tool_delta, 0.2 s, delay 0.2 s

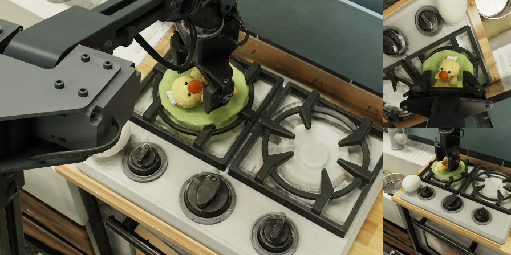R 9 542 395, 0 100 1, -51 -1 86, 55. Camera 590, 0 85 53, 100 0 0

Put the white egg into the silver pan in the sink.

R501502463500500500501
